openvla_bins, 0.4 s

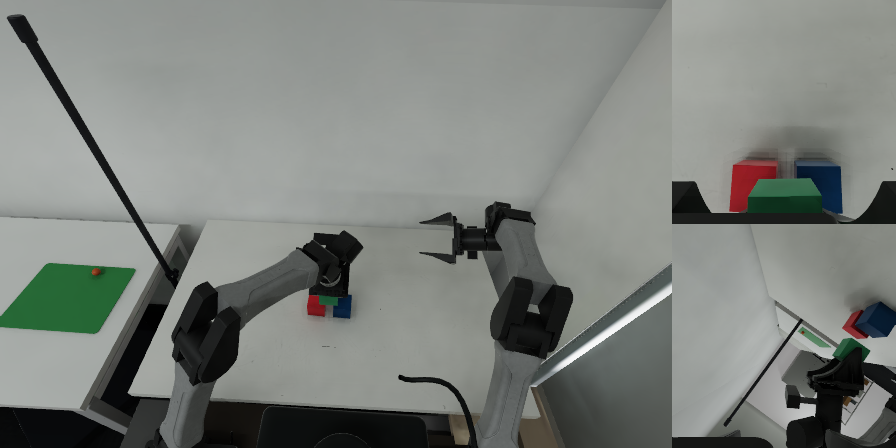R 226 35 809, -91 2 42, -5 99 -15, 74. L -20 192 860, 1 26 97, 100 8 -3, 46. Camera 853, 2 -69 -72

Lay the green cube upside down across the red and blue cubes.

128 128 128 128 128 128 254 128 133 136 128 128 128 6
